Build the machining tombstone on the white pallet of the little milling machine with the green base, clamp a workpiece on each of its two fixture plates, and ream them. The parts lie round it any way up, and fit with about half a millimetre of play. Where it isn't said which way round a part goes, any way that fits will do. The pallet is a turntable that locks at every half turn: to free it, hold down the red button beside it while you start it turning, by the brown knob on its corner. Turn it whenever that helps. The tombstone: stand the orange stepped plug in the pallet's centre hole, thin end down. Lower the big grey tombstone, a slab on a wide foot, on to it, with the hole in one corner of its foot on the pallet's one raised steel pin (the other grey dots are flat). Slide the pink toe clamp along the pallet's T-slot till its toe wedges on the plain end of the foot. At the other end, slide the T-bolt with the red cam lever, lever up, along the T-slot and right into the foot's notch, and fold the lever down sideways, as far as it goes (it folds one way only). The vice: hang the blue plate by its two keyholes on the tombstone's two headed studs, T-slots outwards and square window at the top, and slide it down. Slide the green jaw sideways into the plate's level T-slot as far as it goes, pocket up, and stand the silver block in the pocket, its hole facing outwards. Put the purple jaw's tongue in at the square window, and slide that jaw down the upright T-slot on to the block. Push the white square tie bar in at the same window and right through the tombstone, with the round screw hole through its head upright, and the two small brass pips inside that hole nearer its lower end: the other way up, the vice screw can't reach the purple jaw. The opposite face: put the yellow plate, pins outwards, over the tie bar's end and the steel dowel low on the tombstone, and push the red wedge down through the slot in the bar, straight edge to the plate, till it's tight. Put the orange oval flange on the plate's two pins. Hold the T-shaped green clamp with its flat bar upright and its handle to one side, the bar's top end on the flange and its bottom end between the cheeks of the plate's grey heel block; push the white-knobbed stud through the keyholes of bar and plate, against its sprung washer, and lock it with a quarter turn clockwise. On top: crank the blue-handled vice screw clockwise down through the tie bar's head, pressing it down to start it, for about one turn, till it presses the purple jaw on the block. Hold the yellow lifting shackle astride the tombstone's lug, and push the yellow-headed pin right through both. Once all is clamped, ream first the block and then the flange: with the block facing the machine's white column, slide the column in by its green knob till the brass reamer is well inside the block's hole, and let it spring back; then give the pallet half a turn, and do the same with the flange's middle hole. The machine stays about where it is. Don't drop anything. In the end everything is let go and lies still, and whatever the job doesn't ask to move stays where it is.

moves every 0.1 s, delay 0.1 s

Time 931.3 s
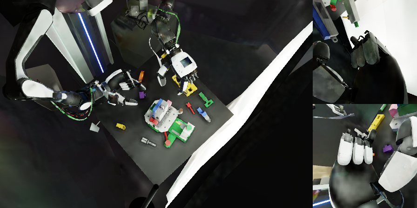C574 R479784341578553466458502409052 L518762342456537418586492449056

R436510504500482512500 L530504550490497491500
R444515503501483513500 L529508548494502490500
R451522503503485514500 L529511547497504489500
R475526500502492509500 L531515547501508489500
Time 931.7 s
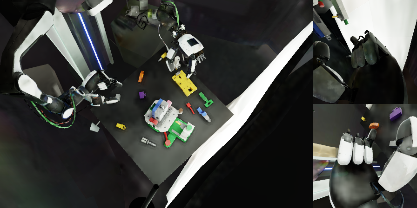C574 R456790345573566486482499402051 L527764359458526413585478452056

R496528498501498503500 L532518547505512489500
R505518501 L535522548510513490500
R503508503 L536522547513513492500
R501502503 L530517539513509493500
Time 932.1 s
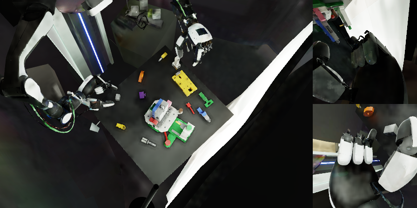C574 R452798345570571490486499401051 L536772377445534423573475437056

L525511531512505493500
L514503516506502496500
L507500506502501498500
hold
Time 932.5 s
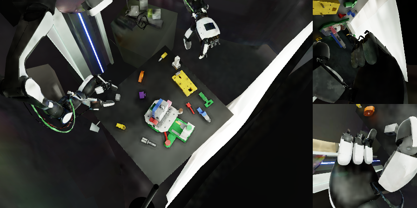C574 R452799345570571490487500401051 L544776387443546432567479429056

hold
hold
hold
R503505500500500500495
R505510500500500500495
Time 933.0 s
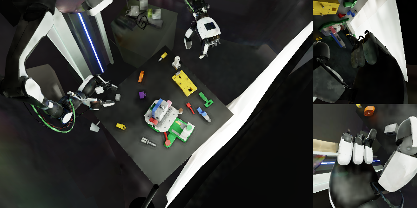C574 R452799345570571490487500401051 L544775387443546432567479429056

R505512500
R503508501
R503507501
R503507500
